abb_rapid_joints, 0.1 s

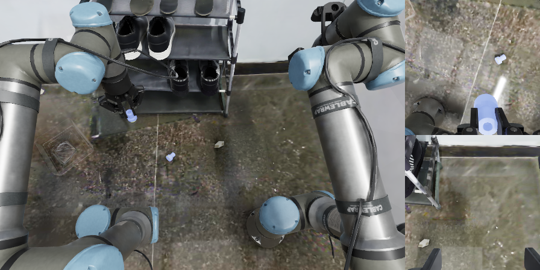R joints -81 -61 -95 -87 87 6, 381 -395 506, 47 1 -88, 3 -100 1, 88. L joints -91 -66 -94 -113 90 -22, 284 169 426, -1 0 -100, 35 -94 0, 22. Camera -183 -45 993, 55 -2 -84, -4 -100 0
T_ROB_R: MoveAbsJ [-81.4,-61.0,-95.1,-87.5,87.3,5.8], vmax, fine, tool0;
T_ROB_R: g_MoveTo 87.6;
T_ROB_L: MoveAbsJ [-90.9,-66.0,-93.5,-112.6,90.4,-21.5], vmax, fine, tool0;
T_ROB_L: g_MoveTo 21.8;

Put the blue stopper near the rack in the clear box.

T_ROB_L: MoveAbsJ [-82.9,-63.9,-90.5,-117.0,90.5,-18.1], vmax, fine, tool0;
T_ROB_L: g_MoveTo 0.0;
